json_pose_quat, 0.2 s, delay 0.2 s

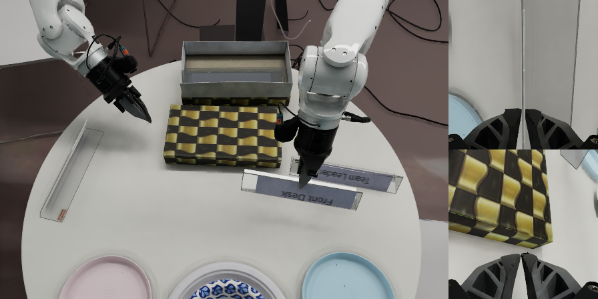R 459 -268 76, 48 61 -63, 82 -5 57, 0. L 648 74 95, 41 -8 -91, -89 20 -42, 2. Camera 964 -94 803, -50 1 -87, 2 100 0
{"right": {"position": [0.459, -0.268, 0.076], "rotation": [0.018, -0.583, -0.689, -0.431], "gripper": 0.000}, "left": {"position": [0.648, 0.074, 0.095], "rotation": [0.137, -0.612, 0.761, -0.165], "gripper": 0.002}}

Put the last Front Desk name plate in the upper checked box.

{"left": {"position": [0.642, 0.067, 0.112], "rotation": [0.132, -0.581, 0.784, -0.176], "gripper": 0.000}}
